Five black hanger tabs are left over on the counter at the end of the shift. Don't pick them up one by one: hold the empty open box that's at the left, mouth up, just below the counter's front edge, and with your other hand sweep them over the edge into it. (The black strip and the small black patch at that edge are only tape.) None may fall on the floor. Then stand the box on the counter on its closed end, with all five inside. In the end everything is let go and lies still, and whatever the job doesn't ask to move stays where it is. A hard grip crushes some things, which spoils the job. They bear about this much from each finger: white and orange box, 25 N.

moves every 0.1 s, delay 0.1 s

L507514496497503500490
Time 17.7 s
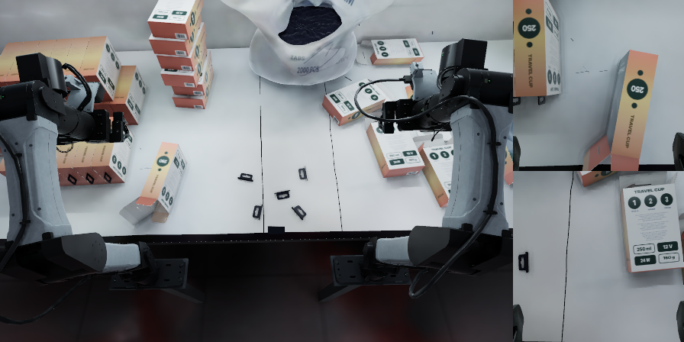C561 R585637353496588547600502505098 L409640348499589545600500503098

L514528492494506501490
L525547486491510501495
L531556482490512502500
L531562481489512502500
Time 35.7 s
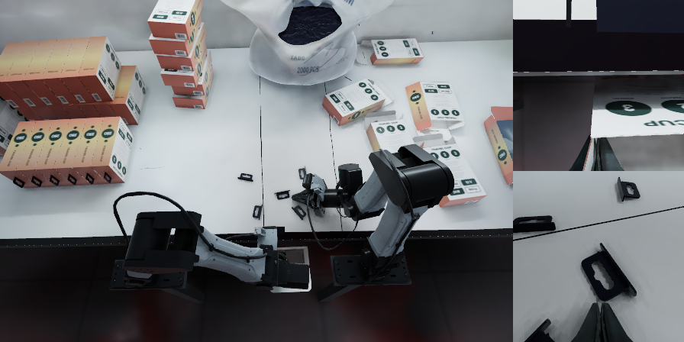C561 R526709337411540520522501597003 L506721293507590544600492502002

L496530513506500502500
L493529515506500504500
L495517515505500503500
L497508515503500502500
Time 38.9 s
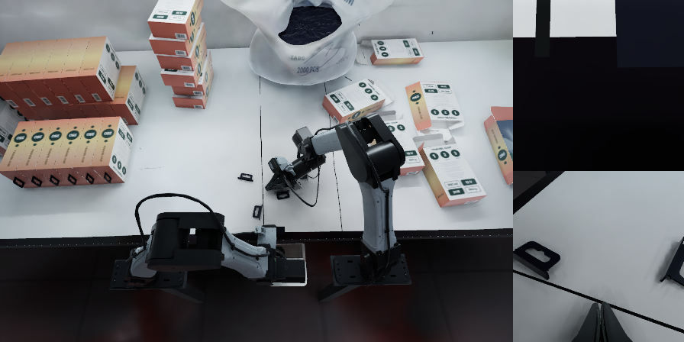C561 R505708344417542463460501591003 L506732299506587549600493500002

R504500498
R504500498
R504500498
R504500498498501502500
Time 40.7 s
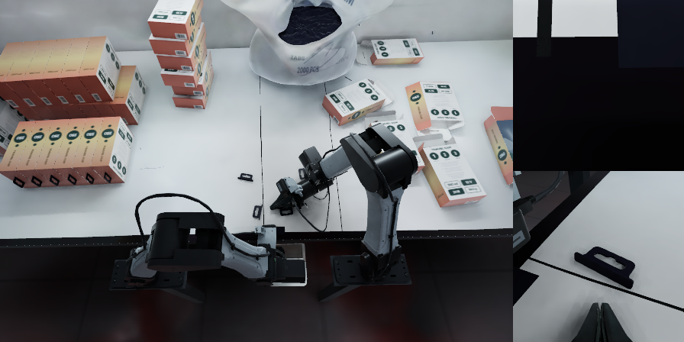C561 R508710325414536463460497591003 L506732299506587549600493501002

R503499451498502494500 L497499500
R502499457497502495500 L499498500
R502499461496503495500 L501497499
R502499467496503495500 L502497499
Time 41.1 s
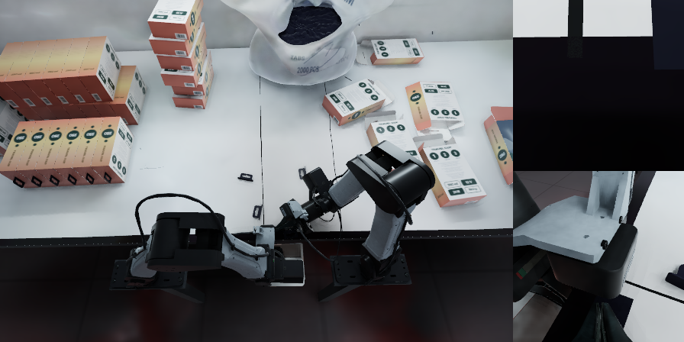C561 R510710308415538463458496591003 L504733299505587550600494501002

R502499468496503495500 L502497499
R499499483497508496500 L502498499
R498499495498513496500 L502498499
R507489501495508495500 L502499500
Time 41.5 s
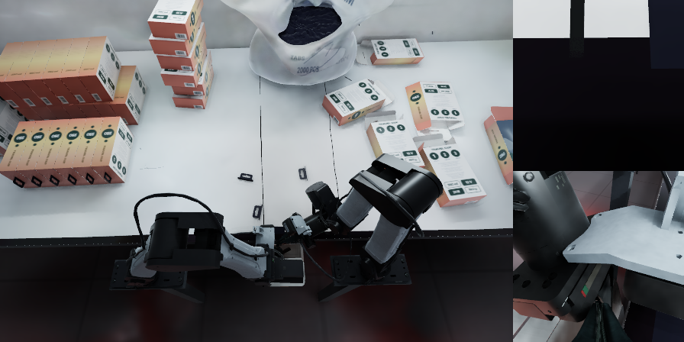C561 R511709299414538466461494592003 L504733299505587550600493501002

R515479504493501494500
R512473523500497501500
R502471548512496510500
R498477574518498511500
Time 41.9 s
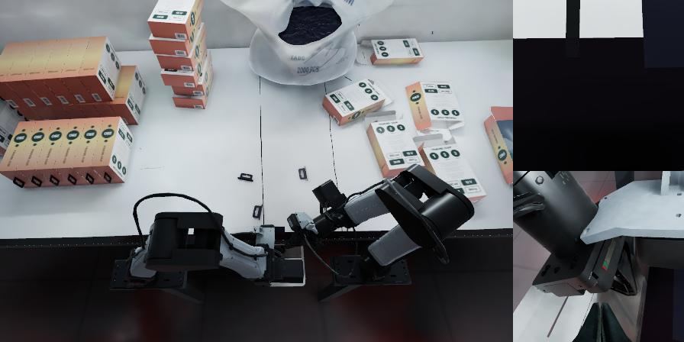C561 R518707300418543463468517593002 L504732299505587549600493501002

R501485582517499509500
R502489589517500508500
R504490590516500507500
R505490589514501505500
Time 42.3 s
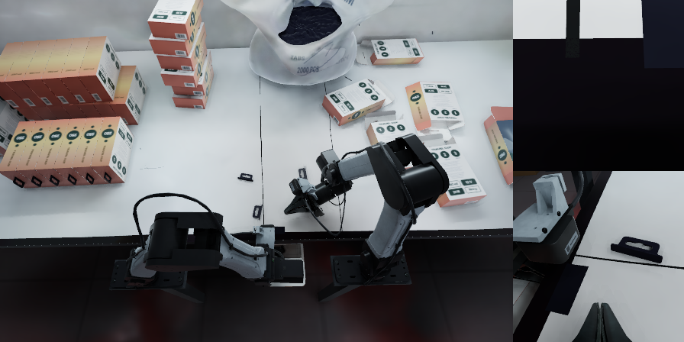C561 R519703326414540468471513595002 L504732299505587549600493501002

R506491589513502504500
R506492587511502503500
R507493584509503502500
R505502566508502501500
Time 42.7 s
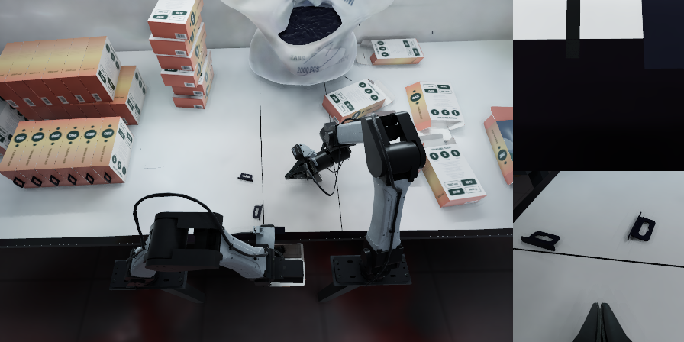C561 R521701354412539474475507596002 L504732299505587549600493501002

R503510550507502500500
R501519527504501500500
R500524514
R500516508
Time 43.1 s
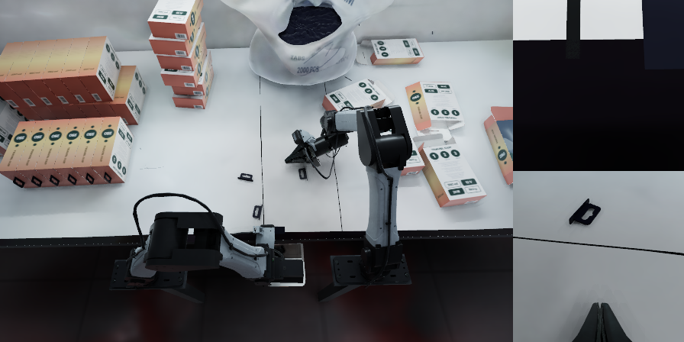C561 R522706368411539478477503597002 L504732299505587549600493501002

R500506507
R500499506
R500498507503500500500
R499498507503500500500
R499497507503500500500
R499498506
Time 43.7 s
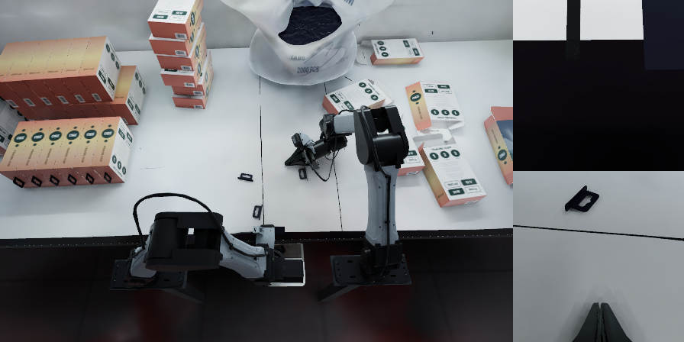C561 R522710368411539478477503597002 L504732299505587549600493501002

R500498504
R500499502
hold
hold
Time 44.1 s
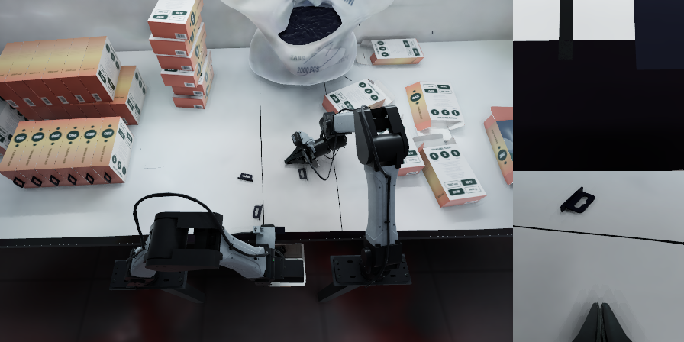C561 R521709370411539478477501597002 L505732299506587549600493501002

hold
R500501487500498499500 L506500494
R499501473500497499500 L513500487
R496501453500497499500 L516501491
R494499440501497498500 L513506496
R491500431499497497500 L503509501
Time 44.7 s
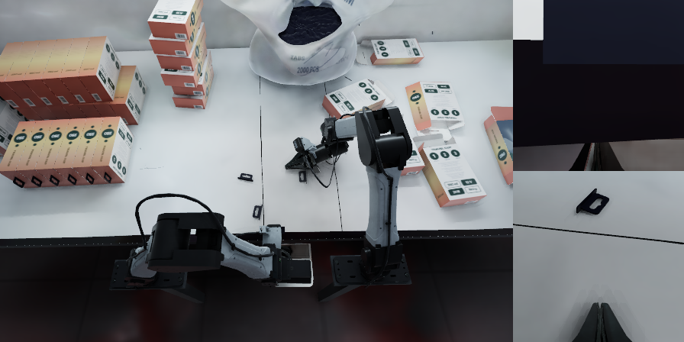C561 R522710362410537479477498597002 L511730299508587549599490501002

R489500429496497496500 L497510503500501504500
R491500429494498496500 L493509503500501504500
R492500430494499495500 L493509502500500504500
R492500430494499495500 L492510502500500504500
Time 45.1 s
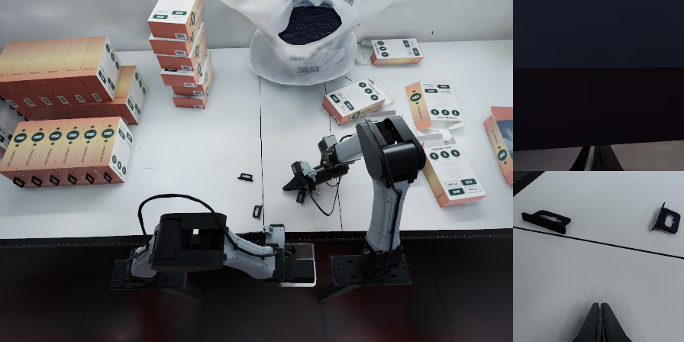C561 R519710342410538477473494596002 L512730299509586550599490501002

R493500430492500495500 L492510502500500504500
R494500432491500495500 L492510502500500504500
R495500433491501495500 L492509502500500504500
R496500440491501496500 L493508501500500503500
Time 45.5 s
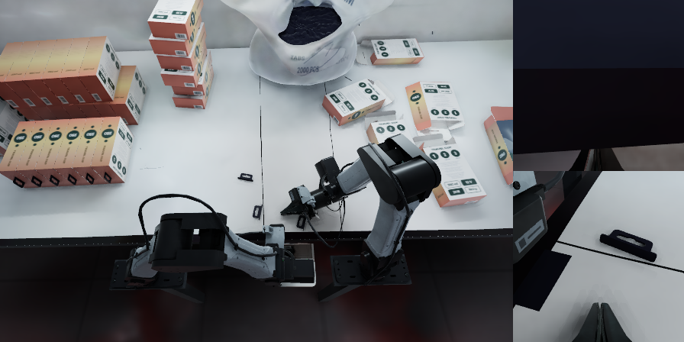C561 R516709321411539476470491595002 L512731299508586550600490501002

R498501445489501495500 L495506501
R501503464489502494500 L496504500
R503503480490503494500 L497503500
R502501491494503497500 L497502500
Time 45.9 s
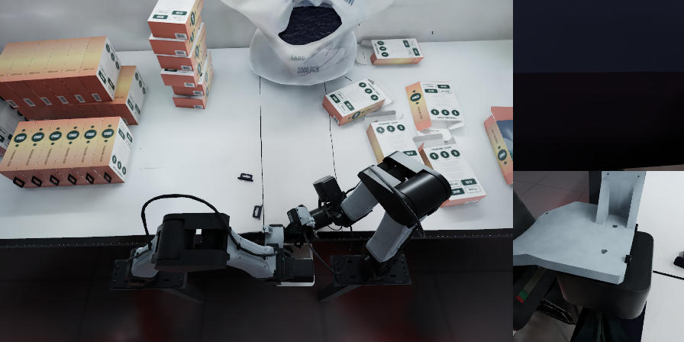C561 R515709306412539473469497595002 L511732299506587550600492501002

R502500493497502498500 L497501499
R503501492498501498500 L498501499
R502501492 L498501499
R502501494 L498501499
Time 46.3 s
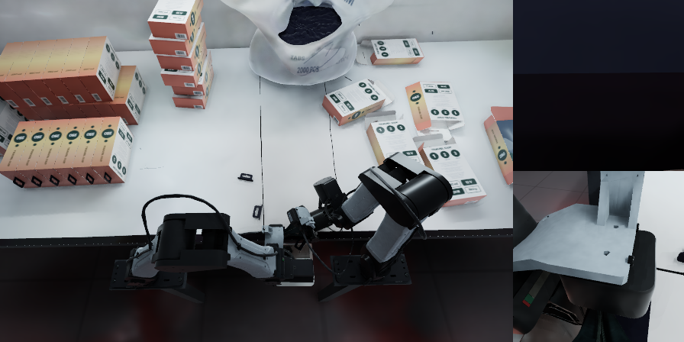C561 R515709305412539473471500596002 L511732299506587550600492501002

R501500497 L498501499
hold
hold
hold
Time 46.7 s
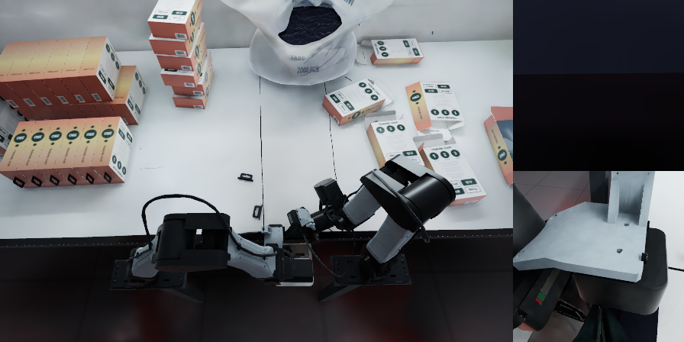C561 R515709305412540473471501596002 L511732300506587550600493501002

hold
hold
hold
hold
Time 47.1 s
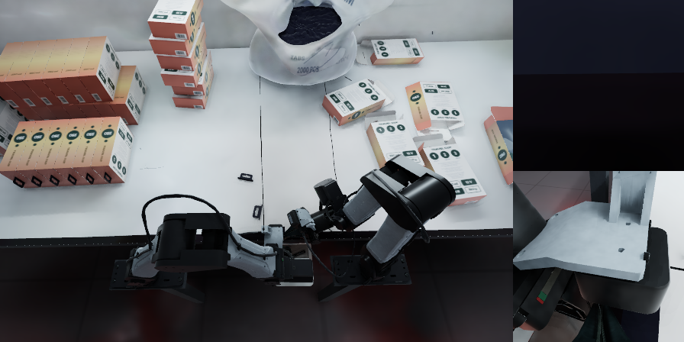C561 R515709304413540473471501596002 L511732300506587550600493501002

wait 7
L499500499
L499500499499500501500
hold
hold
hold
hold
L502499499
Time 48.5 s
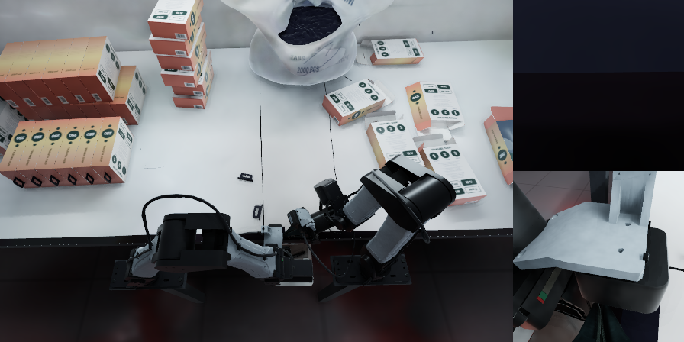C561 R515709304412540473471501596002 L510732299506587550600493501002

L502499500
L502499500
L503499500
L503498500
L503498500
L503499500
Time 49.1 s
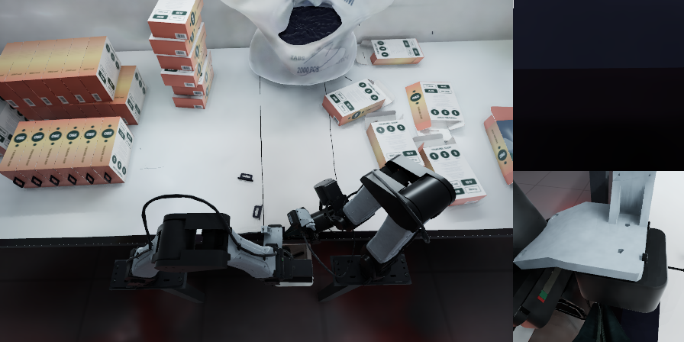C561 R515709304412540473471501596002 L510732299505587549600493501002

L503499500
hold
hold
hold
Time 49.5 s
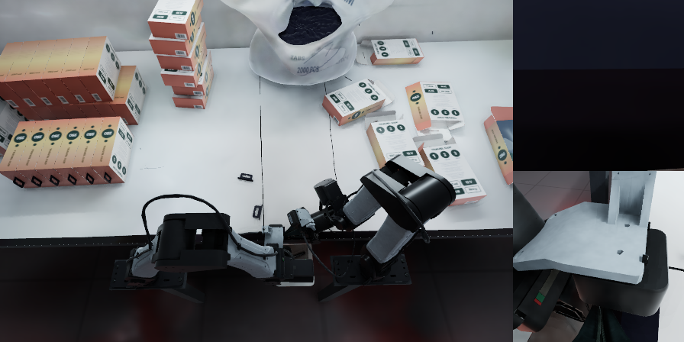C561 R515709304412540473471501596002 L511732299506587549600493501002

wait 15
R507492507
R515483515
R509477537506499503500
R498475554513498507500
R485480566513497506500
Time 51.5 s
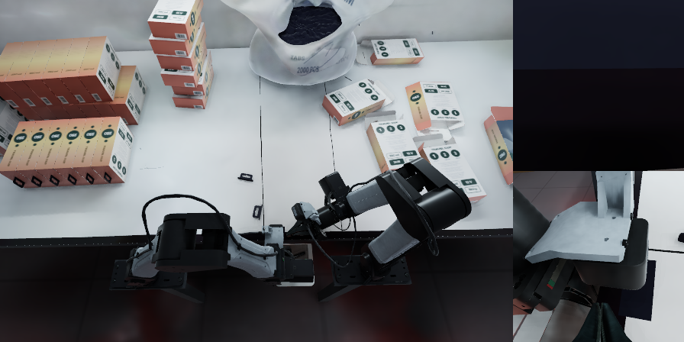C561 R519706308414542471473511596002 L511732299506587549600493501002

R478486569508498504500
R464492567505499503500
R455496561
R447499554497501500500
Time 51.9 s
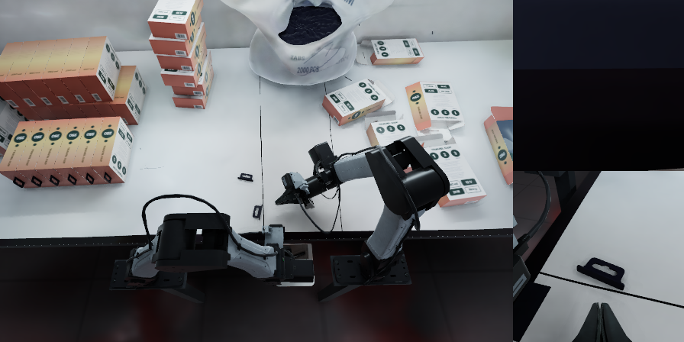C561 R510700331412540474470497595002 L511732299506587549600493501002

R445501551493503498500
R444503552493504496500
R445505553493505495500
R446507553494505495500
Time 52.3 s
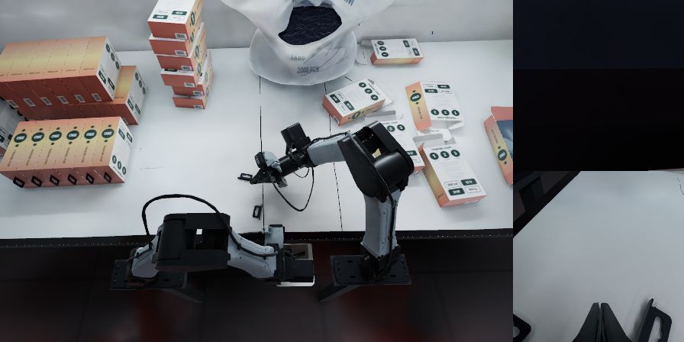C561 R490698347412538472468495595002 L511732299506587549600493501002

R448508552494505496500
R462518540494504496500
R474528528495504496500
R488537515495503495500
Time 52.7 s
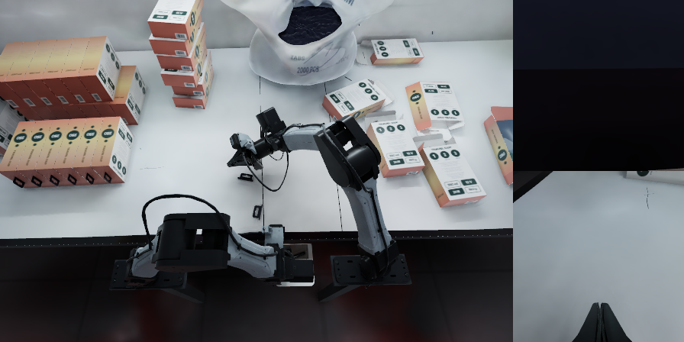C561 R474699361411538473470497595002 L511732299506587549600493501002

R495539509496503496500
R497528507498503497500
R498518506499502497500
R499512505498502497500
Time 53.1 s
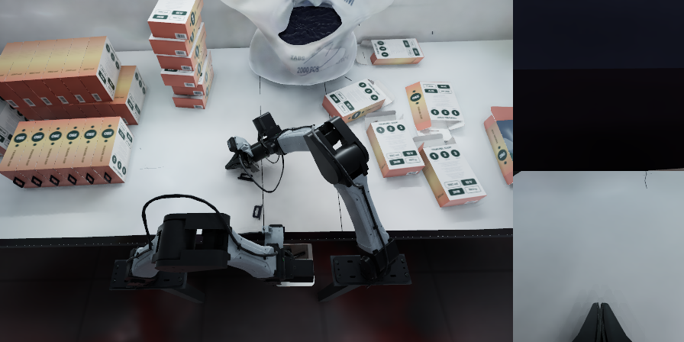C561 R472706363412539473471499596002 L511732299506587549600493501002

R499511504499502498500
R499511504499502498500
R499512504498502498500
R500511503498501497500
R500507503
